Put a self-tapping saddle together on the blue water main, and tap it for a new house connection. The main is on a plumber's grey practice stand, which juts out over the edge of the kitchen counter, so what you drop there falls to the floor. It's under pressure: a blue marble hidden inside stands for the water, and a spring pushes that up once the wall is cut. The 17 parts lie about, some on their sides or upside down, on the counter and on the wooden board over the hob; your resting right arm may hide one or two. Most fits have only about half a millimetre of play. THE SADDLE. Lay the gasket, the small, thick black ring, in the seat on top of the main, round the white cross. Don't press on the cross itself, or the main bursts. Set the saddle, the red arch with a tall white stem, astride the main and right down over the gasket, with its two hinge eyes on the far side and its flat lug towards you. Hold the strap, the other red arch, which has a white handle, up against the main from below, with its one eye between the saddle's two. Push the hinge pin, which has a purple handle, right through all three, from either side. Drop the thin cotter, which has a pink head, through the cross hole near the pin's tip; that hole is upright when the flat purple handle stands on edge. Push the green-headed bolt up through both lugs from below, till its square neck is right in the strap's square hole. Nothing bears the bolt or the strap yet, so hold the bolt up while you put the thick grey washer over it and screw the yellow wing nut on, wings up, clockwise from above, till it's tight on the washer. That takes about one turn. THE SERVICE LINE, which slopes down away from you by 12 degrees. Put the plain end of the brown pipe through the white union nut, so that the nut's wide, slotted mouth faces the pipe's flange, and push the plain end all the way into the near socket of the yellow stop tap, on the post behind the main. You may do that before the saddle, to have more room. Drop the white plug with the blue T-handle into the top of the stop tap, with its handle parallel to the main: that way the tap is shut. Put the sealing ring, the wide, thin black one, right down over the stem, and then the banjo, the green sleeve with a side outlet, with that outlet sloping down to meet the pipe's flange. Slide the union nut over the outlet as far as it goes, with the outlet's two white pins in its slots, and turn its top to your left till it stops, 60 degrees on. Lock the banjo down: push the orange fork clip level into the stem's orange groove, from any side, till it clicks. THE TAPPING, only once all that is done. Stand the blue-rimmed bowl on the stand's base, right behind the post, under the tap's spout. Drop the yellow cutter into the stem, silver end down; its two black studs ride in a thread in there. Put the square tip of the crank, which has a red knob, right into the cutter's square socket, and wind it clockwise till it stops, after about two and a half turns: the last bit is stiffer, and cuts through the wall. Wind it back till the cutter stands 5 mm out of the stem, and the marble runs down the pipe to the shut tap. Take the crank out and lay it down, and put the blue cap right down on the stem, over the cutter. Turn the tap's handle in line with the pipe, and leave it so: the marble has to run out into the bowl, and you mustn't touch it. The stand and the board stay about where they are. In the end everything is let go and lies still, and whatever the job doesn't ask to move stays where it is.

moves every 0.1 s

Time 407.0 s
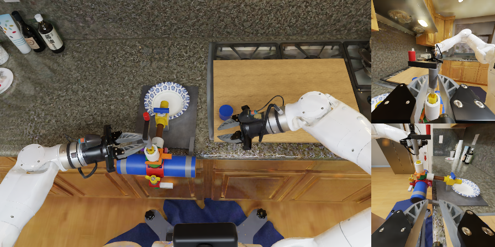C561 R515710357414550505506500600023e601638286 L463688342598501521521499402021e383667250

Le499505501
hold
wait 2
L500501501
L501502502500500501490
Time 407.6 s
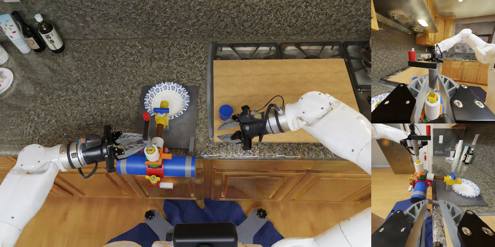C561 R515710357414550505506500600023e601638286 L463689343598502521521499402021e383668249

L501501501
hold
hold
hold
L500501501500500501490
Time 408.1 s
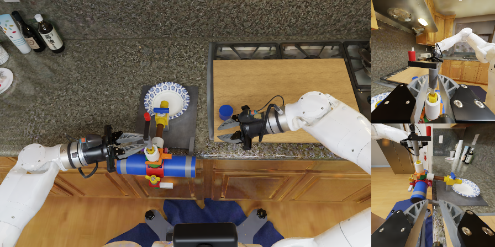C561 R515710357414550505506500600023e601638286 L463689343598502521521499402021e383668250

L500503501500499502490
L500505501
L501507499
L500508499
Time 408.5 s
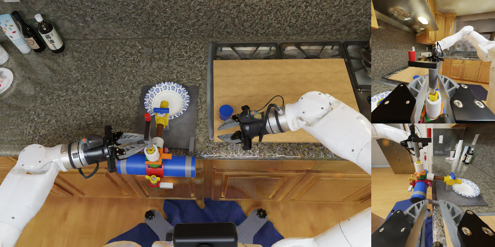C561 R515710357414550505506500600023e601638286 L463691343597504522522500402021e383667249

L500508499
L500505500
L500505500
L500505500
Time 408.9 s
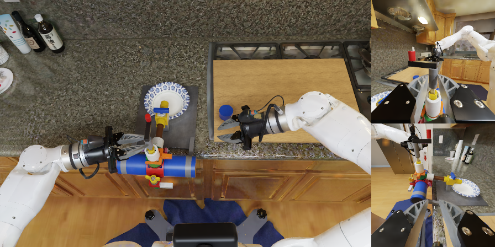C561 R515710357414550505506500600023e601638286 L463691343597504522522500402021e383668250

L500504500
hold
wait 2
L500503500
L500505500
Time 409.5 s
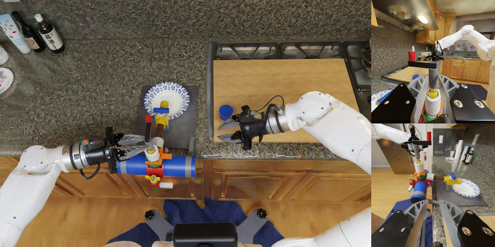C561 R515710357414550505506500600023e601638286 L463693343597504522522499402021e383668250

L500505500
L499505500
L499505500
L499506500
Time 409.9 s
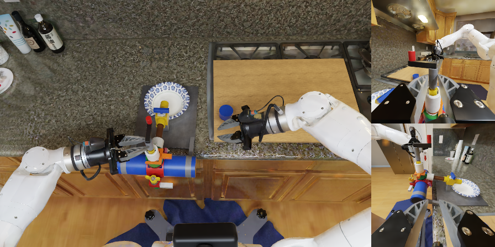C561 R515710357414550505506500600023e601638286 L463694343597504522522499402021e383668250

L500503500
L500503500
L500503500
L499503500
L499503500
L500503500
L500503500
L499503500
L499503500
L500503500
L500503500
L499503500
L499503500
L499503500499500501514
L500503500499500501512
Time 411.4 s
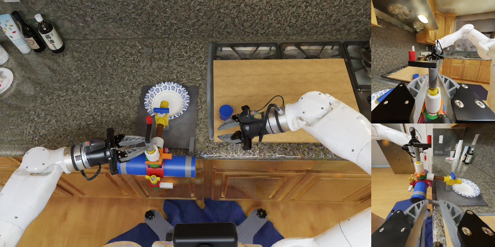C561 R515710357414550505506500600023e601638286 L463695343597504522522499402027e382669250

L500502499500500501510
hold
hold
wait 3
L494499499
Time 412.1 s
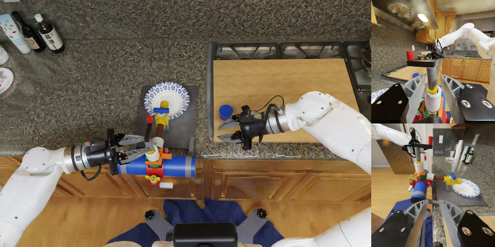C561 R515710357414550505506500600023e601638286 L463695343597505522522499402032e383668250

L489499498
L485500499
L486499498
L488500499
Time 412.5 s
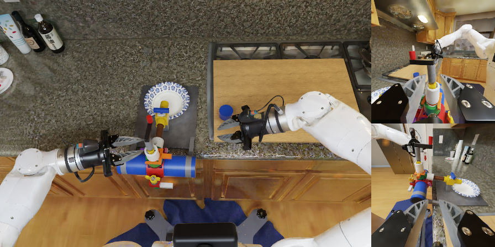C561 R515710357414550505506500600023e601638286 L458695341598504522522499402032e383667249

L490500499
L491500499
L492500499
L492500500
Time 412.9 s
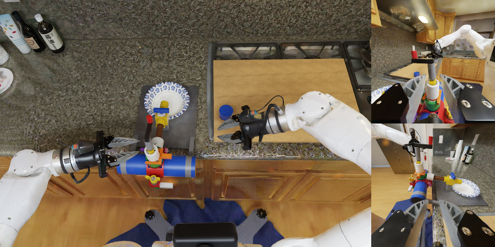C561 R515710357414550505506500600023e601638286 L455695341597505522522499402032e383667249

L492499500
L495499500
L498500500
hold
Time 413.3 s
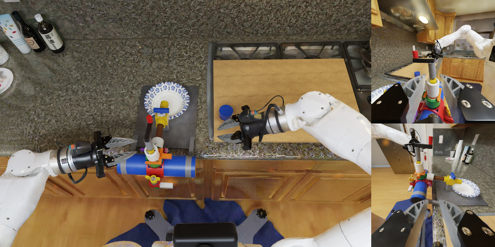C561 R515710357414550505506500600023e600637286 L453695341597505522522499402032e383667249

hold
R488492501500497499512 L486500507500497500500
R476484502500494498512 L473500515500494500500
R469480503501492497507 L467500519500492500500
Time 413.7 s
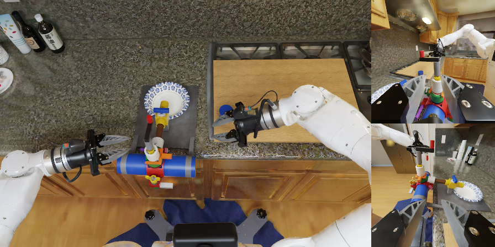C561 R509705358414551501501500600034e597636288 L447695344596504527527500404032e383667249

R469481503501493497500 L467500519500491500500
R469480502501493497500 L467501519500491500500
R469480501500493497500 L467502519500492500500
R469480502500493497500 L467502519499492500500
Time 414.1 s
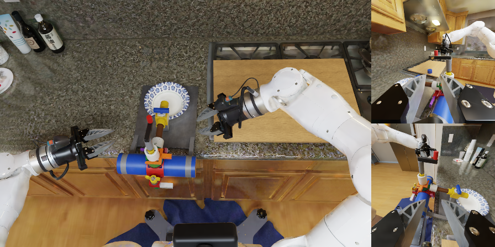C561 R497697358417555493491500600034e587632294 L434695352592504538538500408032e383668250

R469481503501492497500 L466501519499491500500
R469481503501492497500 L466499518500491500500
R469480502501493497500 L467500518500492500500
R468480502501493498500 L467501519500492500500
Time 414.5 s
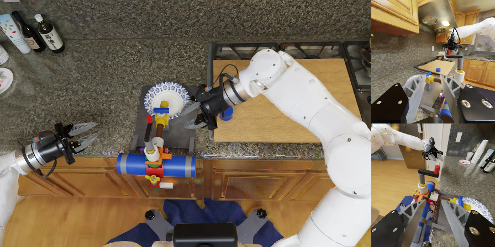C561 R485689359420558485481499598034e577631300 L420695359587504549549499413032e382670251

R471482502500493498500 L470500517500492500500
R481489502500496498500 L480500511500495500500
R484491502501497499500 L492500505
R485491501500496499500 L498500502
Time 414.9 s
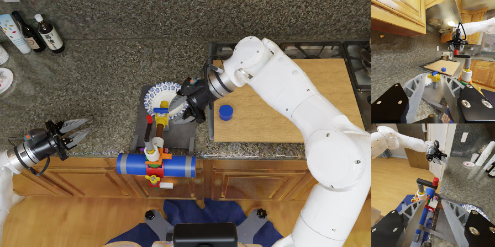C561 R477684360422560480475499597034e569631303 L414695362584504554554499416032e382672252

R485491500500496499500
R487493501
R490494501500498499500e494506507
R492495500e496507507
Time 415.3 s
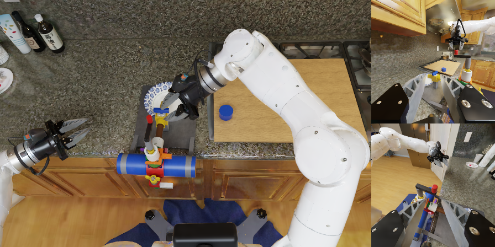C561 R473681360424561478472500596034e564632306 L413695363584504554554499416032e382672252

R492495500500498500500
R492496499
R492497500500498499500
R493496500
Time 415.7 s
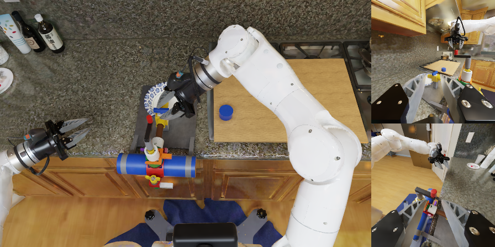C561 R470680360425562476470500595034e562634308 L413695363584504554554499416032e382672252

R496498500
hold
hold
hold
R493504497
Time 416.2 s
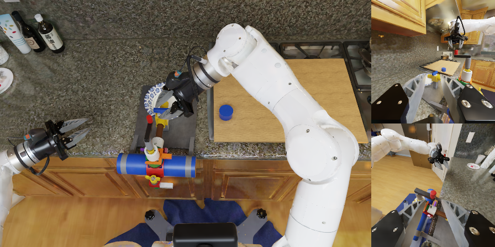C561 R469680360425562476469500595034e561634308 L413695363584504554554499416032e382672252

R487508495
R489508495
R491506496
R492505498
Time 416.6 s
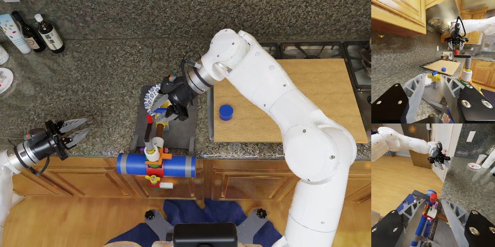C561 R465682359425562476469500595034e560634308 L413695363584504554554499416032e382672252

R491506497
R493505497
R494505497
R494505498e502505504
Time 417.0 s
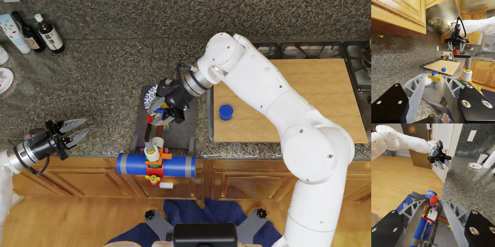C561 R463684358425562476469500595034e559634308 L413695363584504554554499416032e382672252

R493505498e501505504
R495503498
R498501499
hold
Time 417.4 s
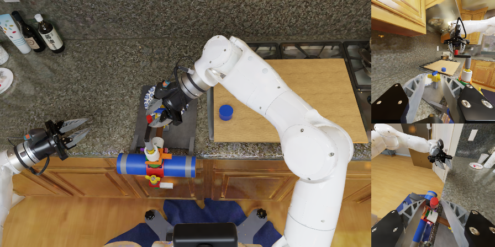C561 R461685357425562476469500595034e559635309 L413695363584504554554499416032e382672252

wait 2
R499500500500499500492
R499500500500499500492
R500500500500500500484
R500500500500500500484
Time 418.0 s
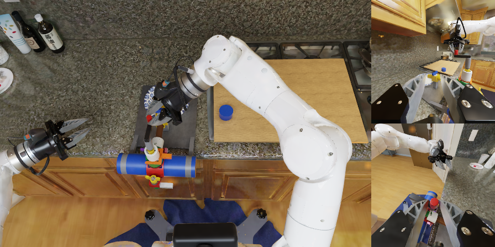C561 R461685357425562475469500595019e559635309 L413695363584504554554499416032e382672252

R500500500500500500486
R500500501501500500489
R500500501501500500493
R500500500500500500494
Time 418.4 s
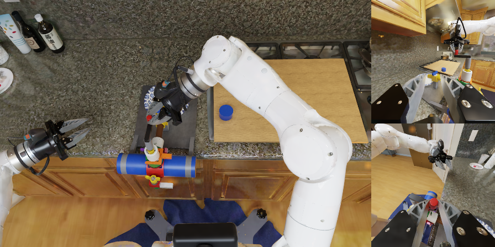C561 R461685357425562475469500595015e559635309 L413695363584504554554499416032e382672252

R501500500500500500494
hold
hold
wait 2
R512499492
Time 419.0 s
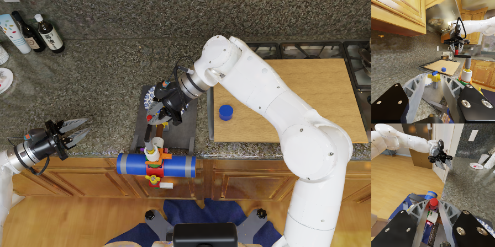C561 R462685357425562475469500595015e561634308 L413695363584504554554499416032e382672252

R525498484
R528499478
R525500475
R517501471
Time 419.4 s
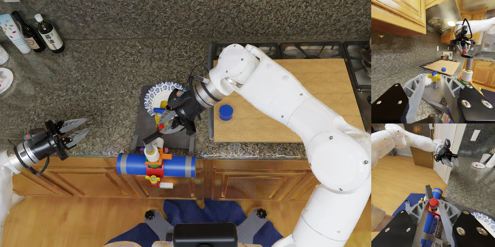C561 R471685348425562475469500595015e571630301 L413695363584504554554499416032e382672252

R511502468
R502502467
R495501467
R486501470
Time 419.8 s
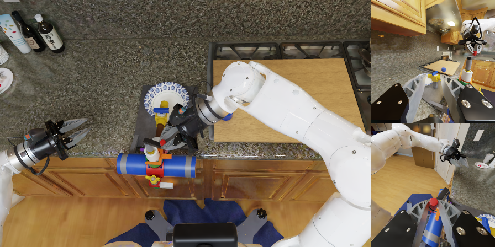C561 R471686335425561476469500595015e577626294 L413695363584504554554499416032e382672252

R480502472
R474502479
R470502484
R468503493
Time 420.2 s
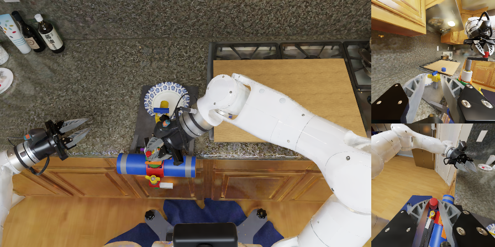C561 R461686328425561476469500595015e573624293 L413695363584504554554499416032e382672252

R467503500
R468504510
R470503516
R477503523
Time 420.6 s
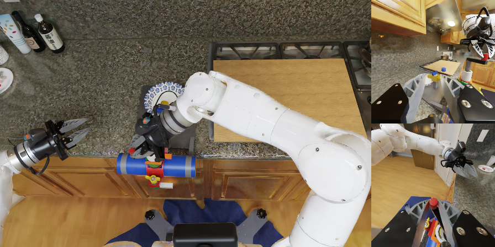C561 R449687332425561475469500595015e563626299 L413695363584504554554499416032e382672252

R482502528
R490503532
R497504534
R507504534
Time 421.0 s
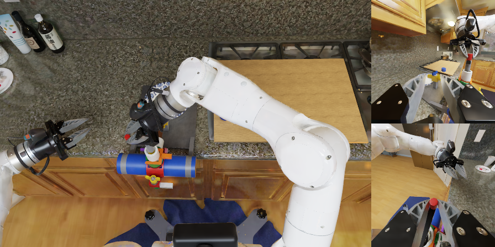C561 R446688344425561475468500595015e555631306 L413695363584504554554499416032e382672252

R514504533
R521504527
R526504522
R531503514
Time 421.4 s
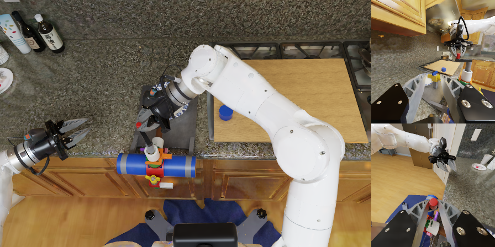C561 R454689354425562475468499595015e557634309 L413695363584504554554499416032e382672252

R534503508
R534503497
R533502490
R528501482
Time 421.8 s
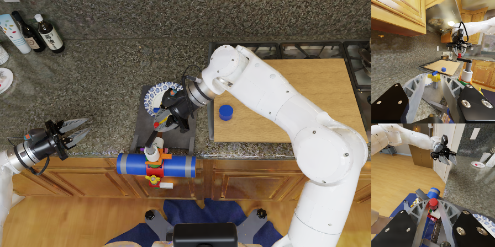C561 R467690353425562475468500595015e566633306 L413695363584504554554499416032e382672252

R524502477
R516501471
R511502468
R501501466e520494482
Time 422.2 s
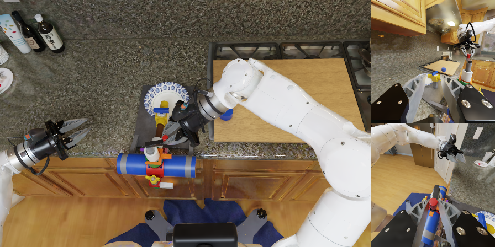C561 R473691341425562476469500595015e575629298 L413695363584504554554499416032e382672252

R495502466e515495484
R485500469
R479500473
R473501480
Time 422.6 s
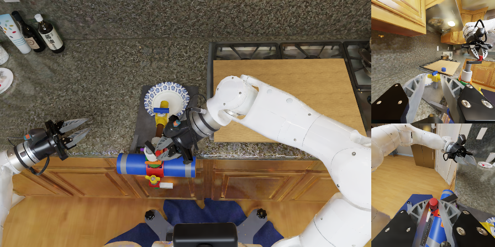C561 R467691330425561475469500595015e577627294 L413695363584504554554499416032e382672252

R469502485
R467503495
R467504502
R469503511
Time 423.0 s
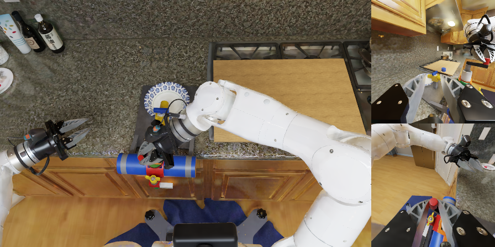C561 R454692329425561475469500595015e568626297 L413695363584504554554499416032e382672252

R471503517
R477503525
R482503529
R491503533
